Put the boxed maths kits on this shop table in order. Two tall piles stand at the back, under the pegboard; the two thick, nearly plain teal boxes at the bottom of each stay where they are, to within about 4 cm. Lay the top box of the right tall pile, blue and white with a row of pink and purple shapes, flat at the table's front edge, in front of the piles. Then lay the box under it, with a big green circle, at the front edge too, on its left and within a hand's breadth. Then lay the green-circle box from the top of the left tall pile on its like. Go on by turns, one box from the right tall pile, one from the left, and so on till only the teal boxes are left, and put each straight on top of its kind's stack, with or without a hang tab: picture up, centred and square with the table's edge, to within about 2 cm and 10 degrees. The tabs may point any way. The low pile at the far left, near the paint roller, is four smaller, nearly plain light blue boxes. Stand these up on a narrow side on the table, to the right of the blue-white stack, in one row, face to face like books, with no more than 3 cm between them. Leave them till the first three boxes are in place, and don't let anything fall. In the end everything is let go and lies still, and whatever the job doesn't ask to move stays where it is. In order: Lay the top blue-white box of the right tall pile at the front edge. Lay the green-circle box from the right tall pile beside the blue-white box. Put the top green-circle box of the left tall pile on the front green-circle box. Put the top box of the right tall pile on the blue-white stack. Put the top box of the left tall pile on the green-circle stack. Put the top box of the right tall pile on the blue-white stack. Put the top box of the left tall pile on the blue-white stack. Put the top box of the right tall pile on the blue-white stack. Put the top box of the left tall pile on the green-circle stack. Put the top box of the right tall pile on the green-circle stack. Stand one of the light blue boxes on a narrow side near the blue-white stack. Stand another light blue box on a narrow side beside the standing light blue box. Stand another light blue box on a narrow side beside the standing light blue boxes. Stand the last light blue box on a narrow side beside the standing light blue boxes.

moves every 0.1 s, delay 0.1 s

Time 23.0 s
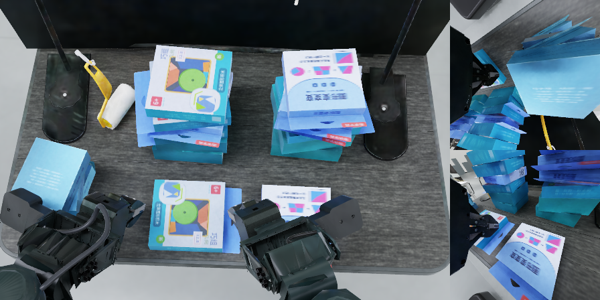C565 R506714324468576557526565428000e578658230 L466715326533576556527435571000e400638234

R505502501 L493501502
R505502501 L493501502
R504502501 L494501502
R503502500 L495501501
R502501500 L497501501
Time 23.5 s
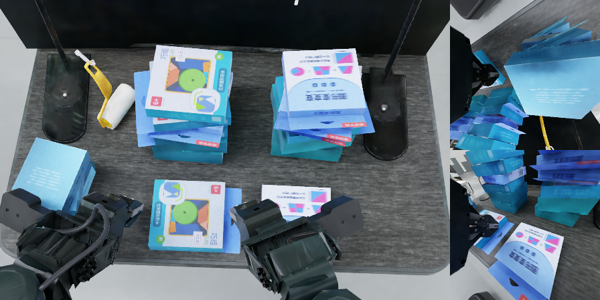C565 R506714324469576557527564428000e578658230 L465715327532576557527435571000e400638233

hold
hold
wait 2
R500484505 L499484505
R500468510 L499468511
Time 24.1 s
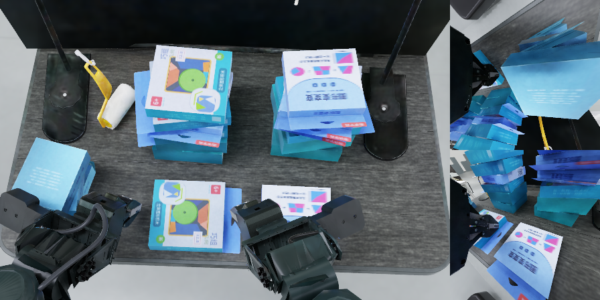C565 R507714324470577556527564428000e579657231 L464714327531577556528436572000e400638234

R499455519501502501500 L499456520501501500500
R500454522501504501500 L500454523
R500455526502505501500 L500455528501502500500
R500457528502505501500 L501457531
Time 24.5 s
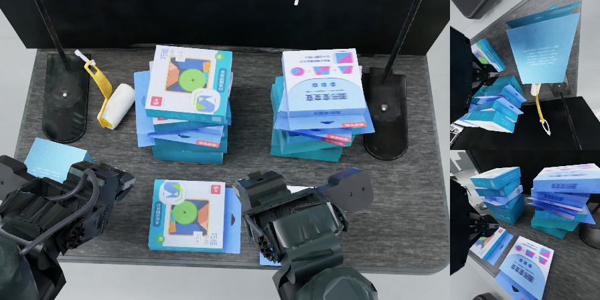C565 R508699330472577557524563426000e578655236 L464699334532577555529437572000e398633238

R502460531501505501500 L500460536502502500500
R502462533501505501500 L502462538
R504466537501505500500 L503466540501502499500e515498524
R504470539501504500500e493480533 L504469542e518498526
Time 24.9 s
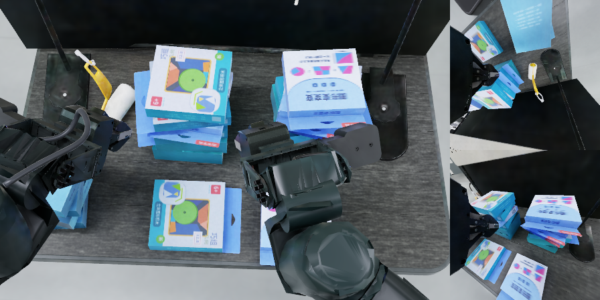C565 R508684343476577559519564425000e574652245 L464684347533577555531436571000e400630246

R504480532501503500500e498482527 L503480534
R503489522 L503488523
R501496513 L504495514
R500496511 L503497511
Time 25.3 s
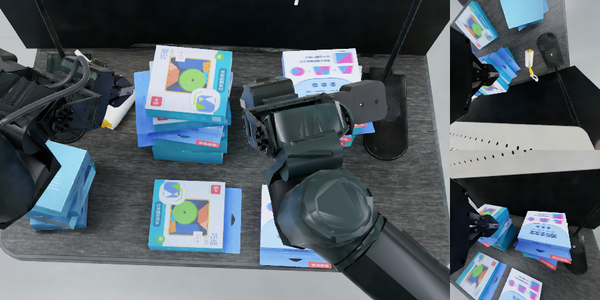C565 R510677354479577561516564425000e573646255 L465677359534576555531435570000e405629253

R500495510 L503498509
R500496508e503491510 L503498507
R499496507e504490510 L503498506
R501497508501501500500 L503498506
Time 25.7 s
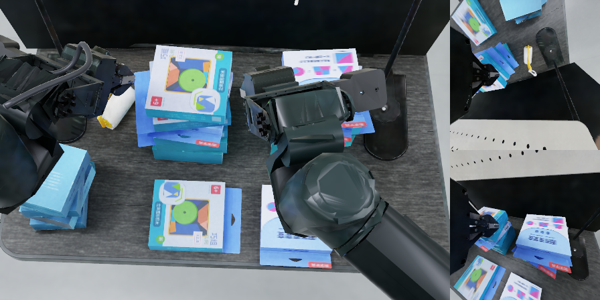C565 R511676357478577561516564425000e573643257 L465676363534576555531435570000e407629256

R500497507 L503498507
R499498505 L503499505
R499498503e503494506 L502500501
R498498501e503495505 L502501499
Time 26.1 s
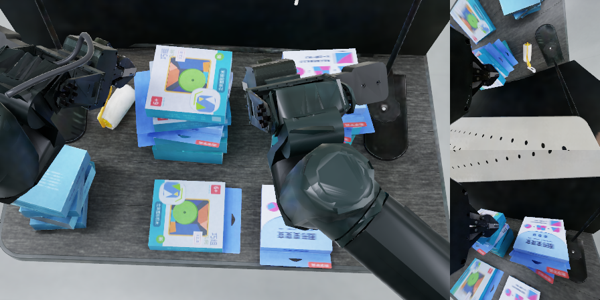C565 R511676359479576561515564425000e573642259 L466675366534576555531435570000e409628258

R499498500 L502501499
R498498500 L502501499
R498499500 L502501499
hold
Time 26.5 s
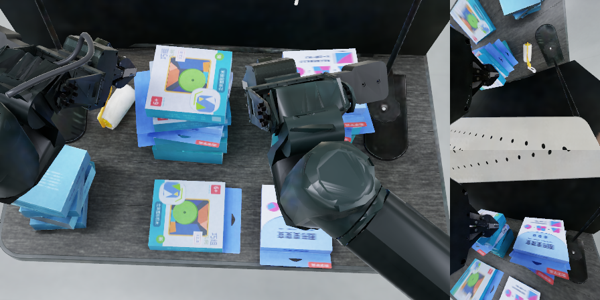C565 R511675360479576561515564425000e573641260 L466675365534576555531435570000e409628258

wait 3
R496505506 L501505506
R493510512 L502510511
R496515509 L504514508
R500518503 L506515503
